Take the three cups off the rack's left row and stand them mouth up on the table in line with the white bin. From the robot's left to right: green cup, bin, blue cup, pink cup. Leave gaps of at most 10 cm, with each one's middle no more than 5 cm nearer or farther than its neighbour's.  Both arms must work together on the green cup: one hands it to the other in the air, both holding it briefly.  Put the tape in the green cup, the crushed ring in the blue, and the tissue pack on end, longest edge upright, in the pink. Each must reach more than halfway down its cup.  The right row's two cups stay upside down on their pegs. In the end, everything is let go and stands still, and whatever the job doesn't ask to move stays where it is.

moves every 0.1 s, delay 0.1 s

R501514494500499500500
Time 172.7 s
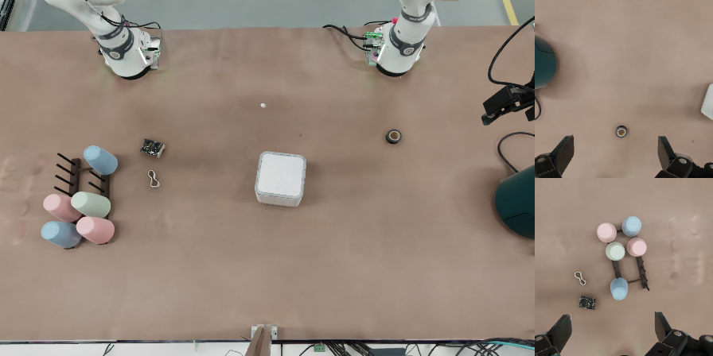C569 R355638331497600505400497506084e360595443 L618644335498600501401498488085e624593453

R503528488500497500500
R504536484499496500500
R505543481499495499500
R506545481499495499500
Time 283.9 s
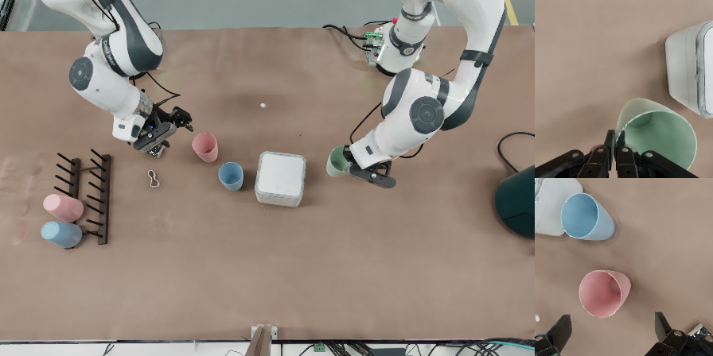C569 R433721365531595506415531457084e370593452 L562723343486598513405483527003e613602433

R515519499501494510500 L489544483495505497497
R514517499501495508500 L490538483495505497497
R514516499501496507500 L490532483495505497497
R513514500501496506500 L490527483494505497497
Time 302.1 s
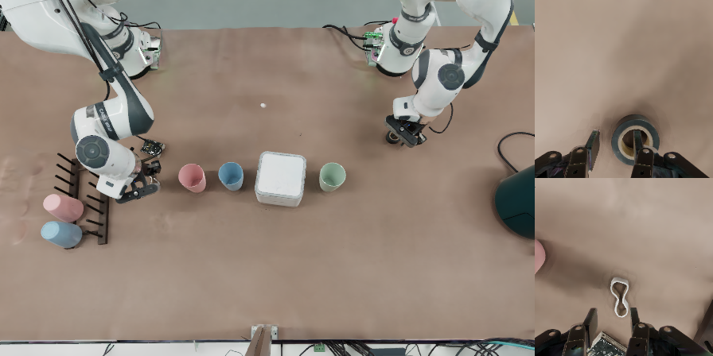C569 R400743342494598521407502463035e372608421 L616761384500600501434499575036e623597440

R499494493
R500496496
R499498500
hold
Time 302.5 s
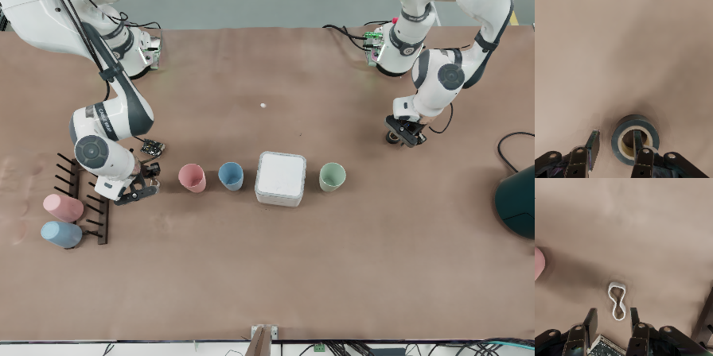C569 R400741340493598519407500464035e373608421 L616761384500600501434499575036e623597440

R499500502
hold
hold
hold
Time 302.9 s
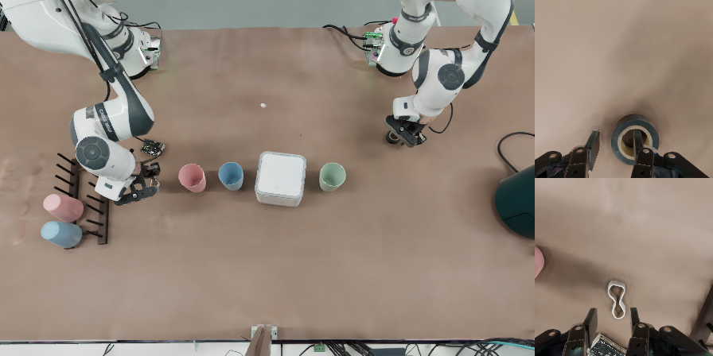C569 R400741340492598520407500464035e373608421 L616761384500600501434499575036e623597440

hold
R500499500499500500516 L500499500500500500464
R500499500499500500516 L500499500500500500464
R500500500500500500516 L500499500500500500464
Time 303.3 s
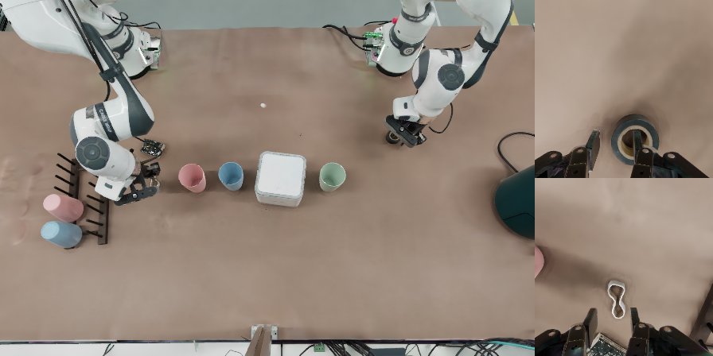C569 R400741340492598520407500464041e373608421 L616761384500600501434499575028e623597440

L500499500500500500480
L500499500500500500486
L500499500500500500486
L500499500499500500486
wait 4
R500513502 L499485499
R499526503 L497470498
R499536504 L496459497
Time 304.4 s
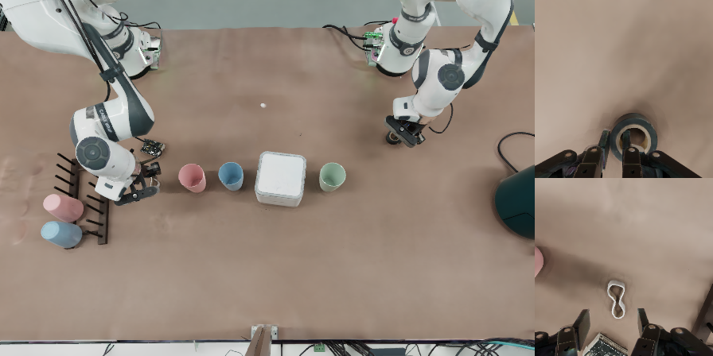C569 R400742340492598520407500464051e374608420 L616761384500600501434499575014e623597442

R499539504 L490449495499500499490
R498538505 L485445493
R498533504 L481445492498500499490
R498525504 L479448491
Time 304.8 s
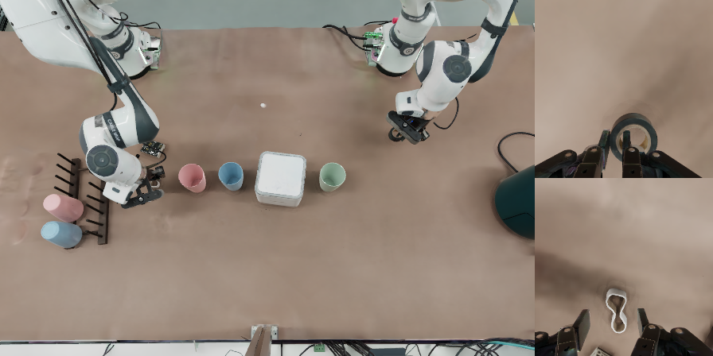C569 R400752341492597521407500464051e374612416 L613749381501600500434500576014e623593453

R498520503 L478451490498500499490
R497516503 L477453489498500499490
R497511503 L483466492
R497510503 L480469490499500499490
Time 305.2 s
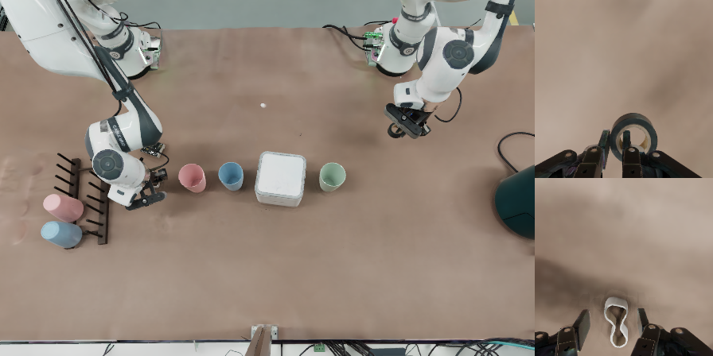C569 R400758342492597522407501464051e375615413 L607735377502600498435503576014e623592466

R498509503 L476471487
R498509503 L474472485499500499490
R498509503 L467477480
R498508503 L463484477499500498490
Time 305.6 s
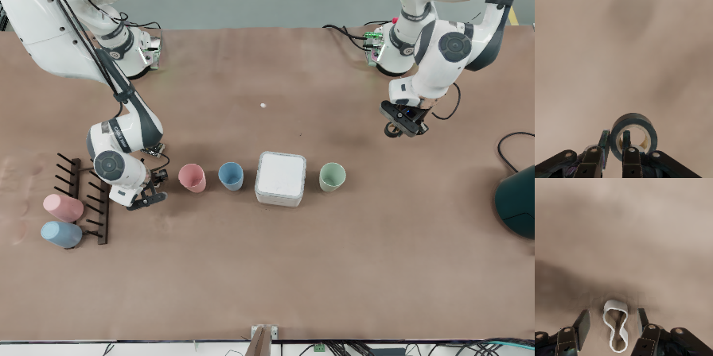C569 R400760342492597521407501464051e375615413 L601727373503600496434505575014e622591469

R498507503 L461490476
R498506502 L458497473500500498490
R498505502 L457504470
R498504502 L456508468501500498490
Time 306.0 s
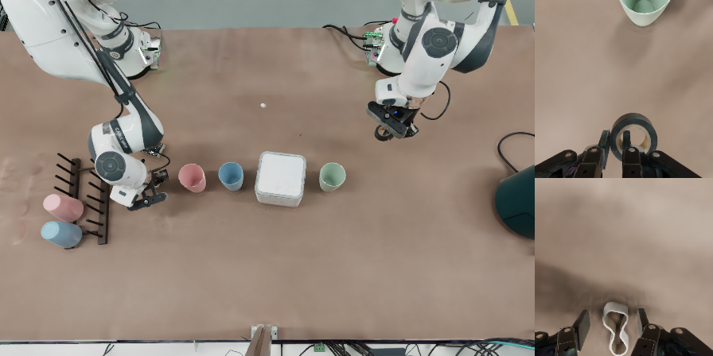C569 R400761342492597522407501464051e375616412 L590722367505600492434509575014e620592467

R498503502 L466509475
R498503502 L465509474
R498503503 L464507473502501499490
R498501503 L460505470
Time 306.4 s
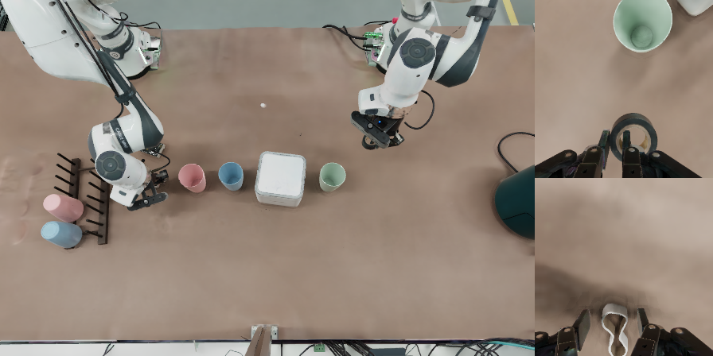C569 R400762342492598521407500464051e375616412 L580722360506599491434511574014e618593458

R499500502 L466505476
R500498501 L464507475501501499490
R500497500 L462509474
R500497500 L460509473501500498490
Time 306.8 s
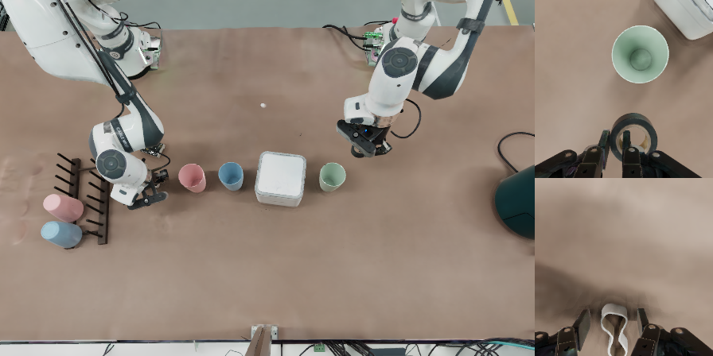C569 R399763343492598520407500464051e376616412 L570722352507599489435513575014e615595449

R499497500 L465509477
R499497500 L468510478
R500497500 L472510480502501499490
R500497500 L476509482
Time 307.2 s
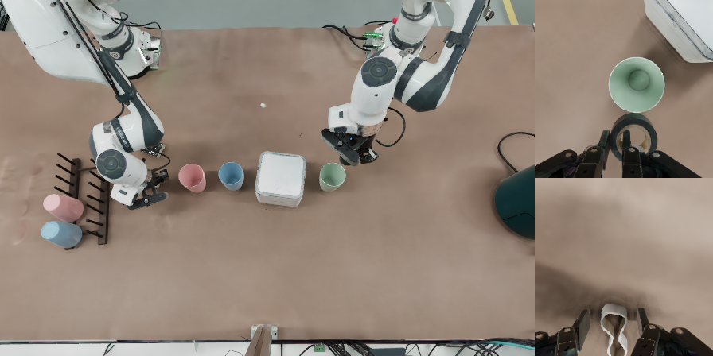C569 R399763343492598520407500464051e376616412 L562723347509599489435514574014e613598442

R500497500 L478509484
R500498501 L480508487501500499490
L483507489
L485507491
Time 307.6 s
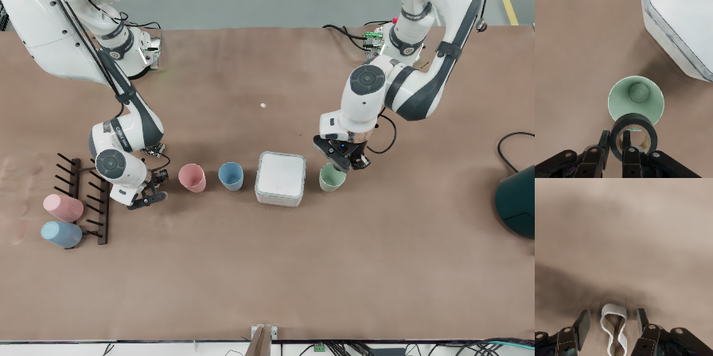C569 R399762342492598520407500464051e375616412 L557724344509599488435515574014e611600437

R500500502 L486507491
R500500502 L487507491
L487507491
L489506493
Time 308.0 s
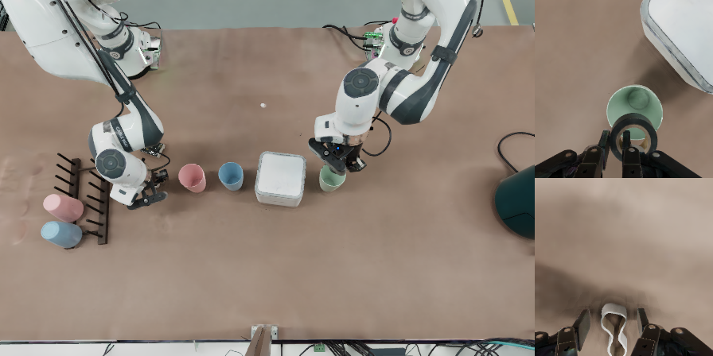C569 R399762342492598520407500464051e375616412 L555725342510599488435515574014e610601435

L491506494
L493506496
L494505497
L495505497
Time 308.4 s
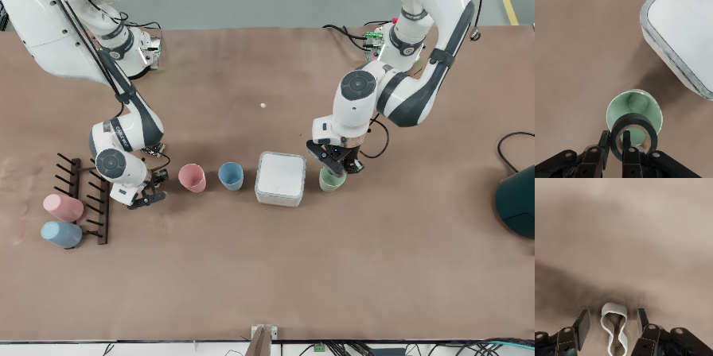C569 R399762343492598520407500464051e375616412 L553725341510599488435515574014e609602434

L495505497
L495505497
L495504498
L497503499
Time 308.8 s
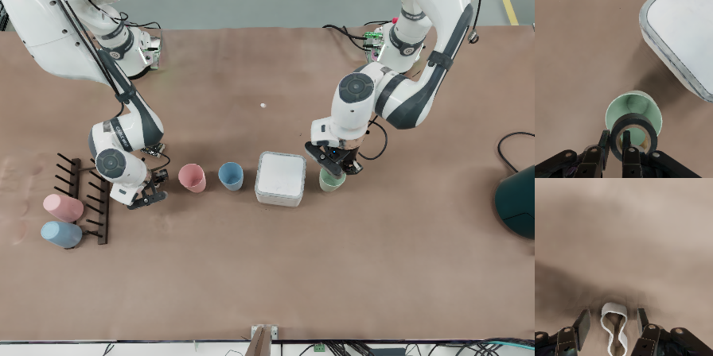C569 R399762343492598520407500464051e375616412 L552726340510599489435515574014e609603432

hold
hold
L502498500
L502498501
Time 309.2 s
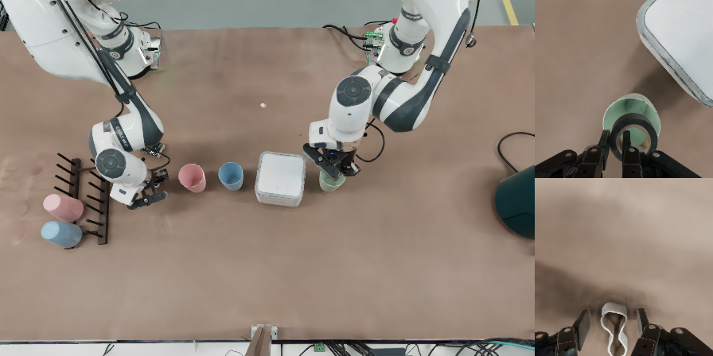C569 R399762343492598520407500464051e375616412 L551727340510599490435514575014e608604431

L502498501
L502498501
L502498501
L502498501
L502498501
L502498502
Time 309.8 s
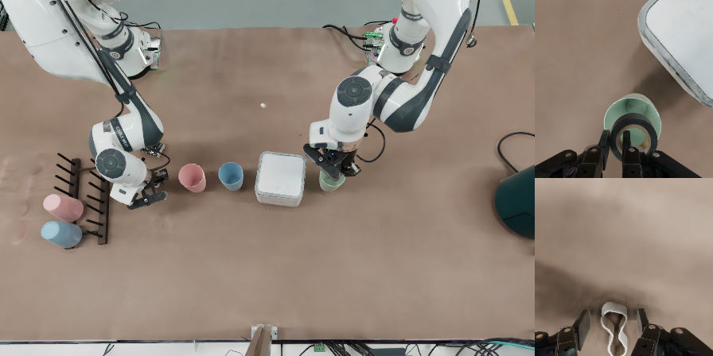C569 R399762343492598520407500464051e375616412 L552727340510599490435514575014e608604431

L501498502
L501498502
L501498502
L502499502
L502499502
L502500502
L501501502
L501501502
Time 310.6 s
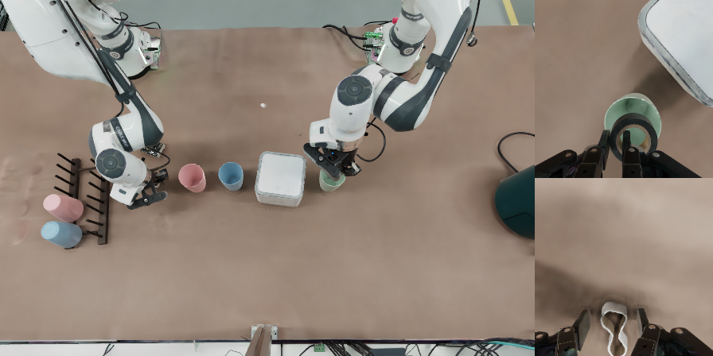C569 R399762343492598520407500464051e375616413 L552726340510599490435514575014e609603431

hold
hold
hold
hold
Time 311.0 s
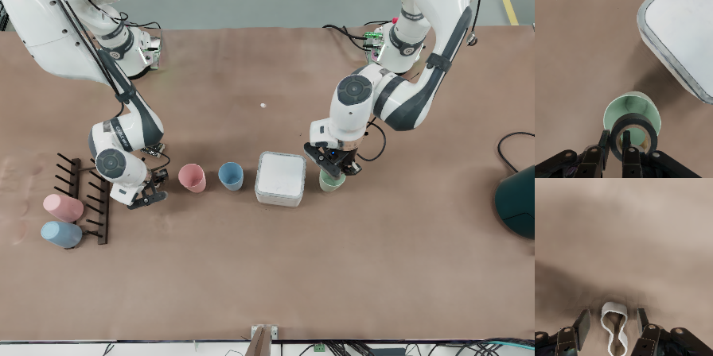C569 R399762343492598520407500464051e375616413 L552726341510599490435514575014e609603432

hold
R500500500499500500460
R500500500499500500460
R500500500499500500460
R500500500499500500463
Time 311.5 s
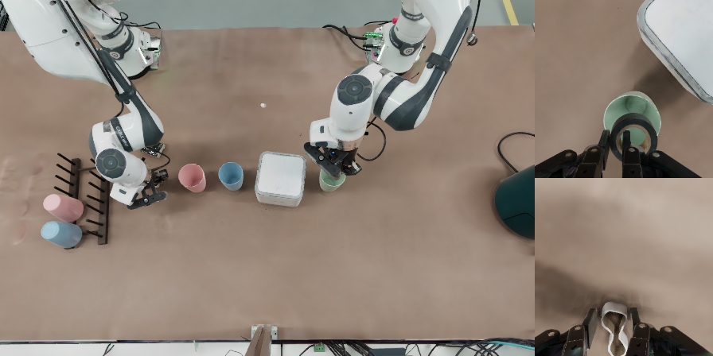C569 R399762343492598520407500464026e375616413 L552726341510599490435514575014e609603432

R500500500500500500473
R499500500500500500473
R499501500500500500473
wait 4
R501485500499496499490 L500514500
R502470500498492498490 L500527500
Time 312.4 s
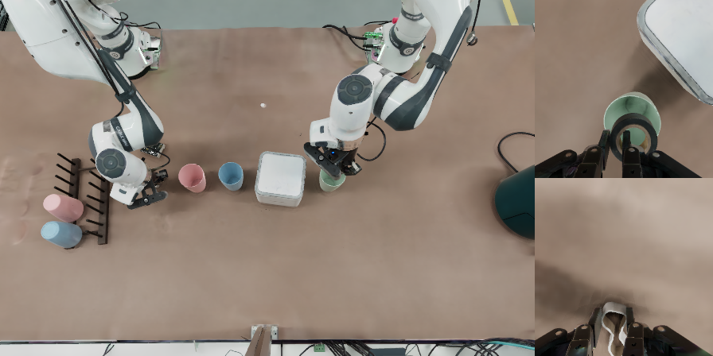C569 R399762343492598520407500464026e375615413 L552726340510599490435514575014e609603431

R503460500498490498490 L501536500
R507452502497487495490 L499540500
R510450504497485493490 L497540499
R510457505497485492490 L495534497
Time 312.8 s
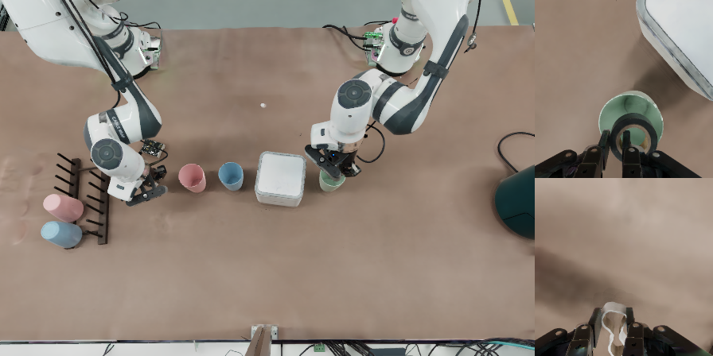C569 R402752341493599515410500456026e374610418 L553734342510599489435515574014e608605430

R512458507496485490490 L495529497
R515459506496485487490 L495525496
R515463505496486487490 L495520496
R517461502495486487490 L495517497
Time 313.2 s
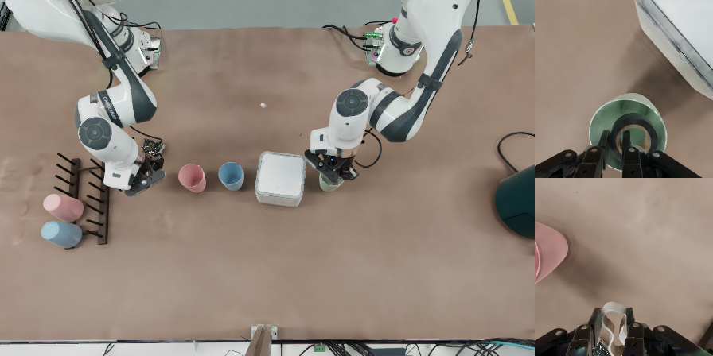C569 R405739342498600510418504443026e372604427 L553741342509599490435514575014e608607426

R519460501494485486490 L495516497
R518464500494486487490 L495514497
R521463500493485486490 L495513497
R524461499492484485490 L495512497
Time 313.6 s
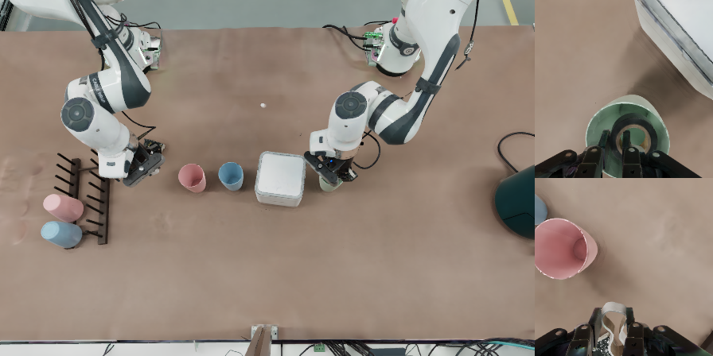C569 R411727343509599505429510430026e370599436 L553743342509599489435514575014e607608425

R521468499493487487490 L495511497
R528475498492486487490 L495510497
R537482498492485486490 L495510497
R533490498493487488490 L495510497
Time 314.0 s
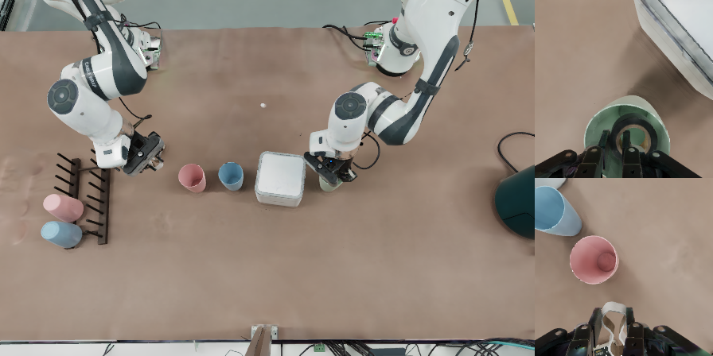C569 R418719343519598500439512421026e369596442 L553744342509599489435514575014e607608424

R537494497493487488490 L495509497
R541496496493486487490 L496506496
R539497495493487488490 L497503495
R544498494493487487490 L498500495
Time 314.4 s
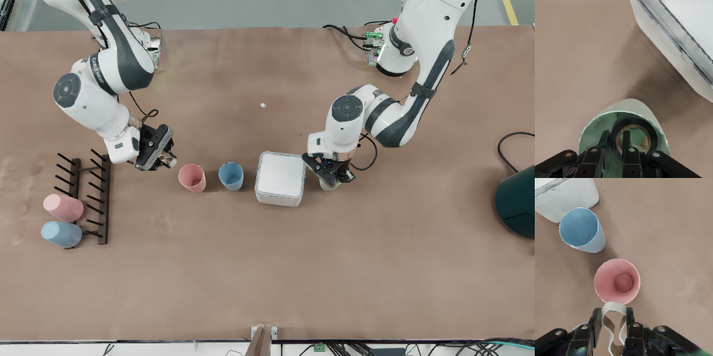C569 R428717344529596498452512413026e370596443 L552746342510599490435514575014e606610423

R548500493493486486490 L500498497
R545501492494487487490 L501498499
R547503490493486487490 L501498501
R551504488493486486490 L502498502
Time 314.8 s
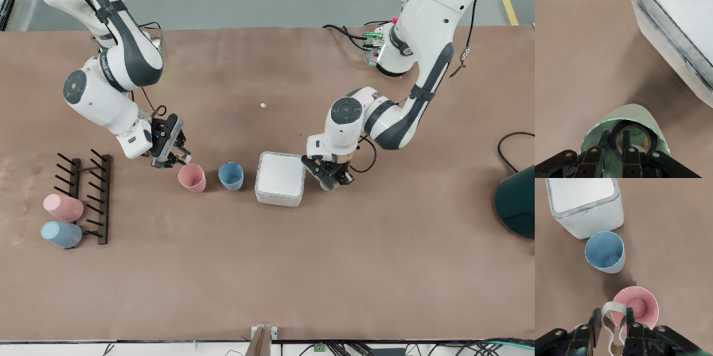C569 R439716346539592496465511407026e371596443 L552746340509599489435514574014e605610422

R549504486493487486490 L502498502
R553504485493487486490 L502498502
R553505483494487486490 L502499502
R551505483494487486490 L502499502
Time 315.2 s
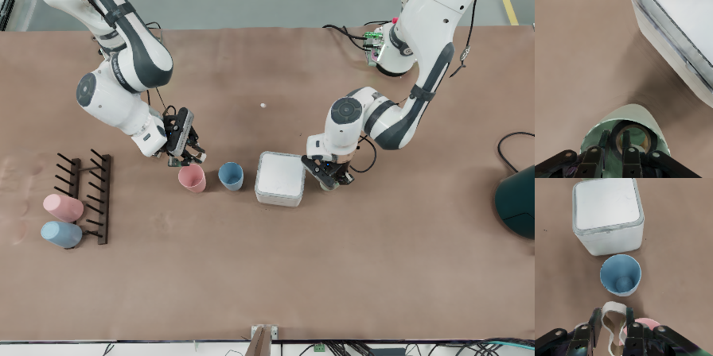C569 R451716347548588496479507402026e373598440 L552746340509599489435514574014e605610422

R540504482496491488490 L502499502
R535504481496493489490 L502498502
R531504481497494490490 L501498502
R530503482497494490490 L501498502
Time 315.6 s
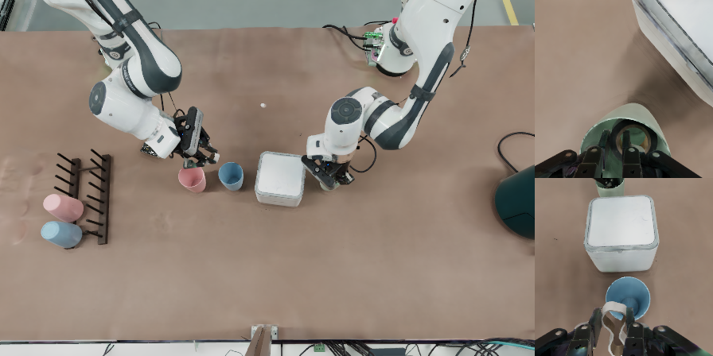C569 R460718347555584499491504400026e374600435 L552747341510599490435514574014e605610422

R529503483497495490490 L501498501
R526502483497496491490 L501498501
R524502483497497491490 L500498501
R522502483498497491490 L500498501
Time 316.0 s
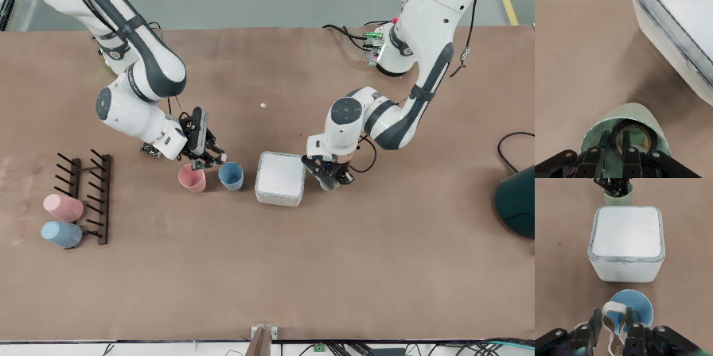C569 R465719347558582500496502400026e375601432 L552747341510599490435514574014e605610422

R522501483498497491490 L500498501
R521501483498497492490
R519501483498498492490
R516500483499499493490
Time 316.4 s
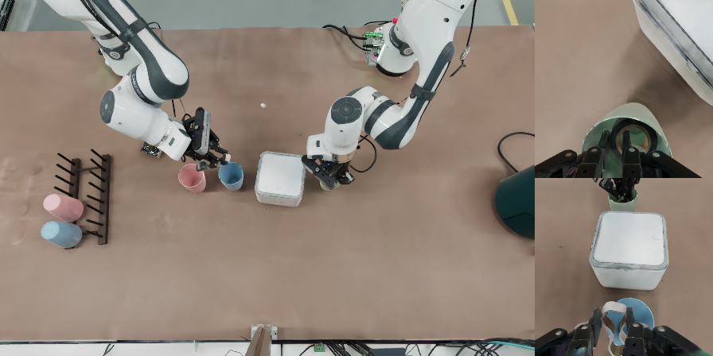C569 R468719347560580501500501400026e375602430 L552746341510599490435514574014e605610422

R514500483499500493490
R512499483499501494490
R512499484499501494490
R512499484500501494490
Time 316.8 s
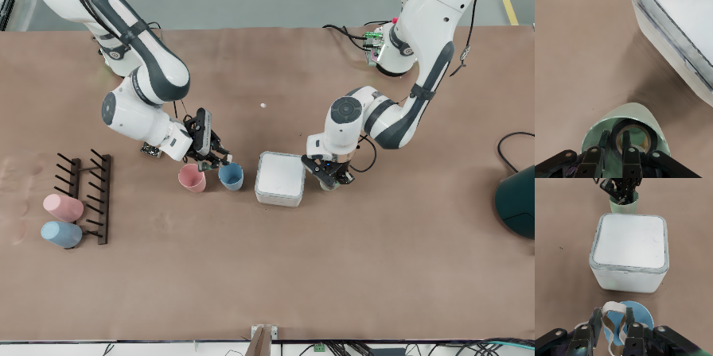C569 R469719347561579500500500400026e375603429 L552746341510599490435514575014e605610422

R510500486500500495490
R507502490500500497490
R504502495
R502501499
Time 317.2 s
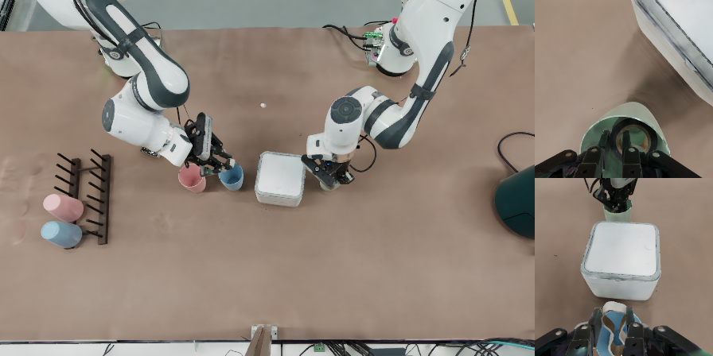C569 R471719343564577500500500400026e375605426 L552746341510599490435514575014e605610422

R501499502
R499497503
R499497503
R498498502
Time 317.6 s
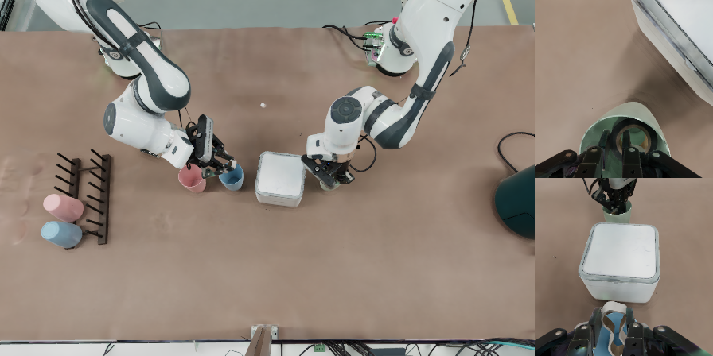C569 R472720343565576500500500400026e375606425 L552746341510599490435514575014e605610422

R497498502
R497498502
R497498502
R497498502
R497498503
R497499503
R497499503
R497501503
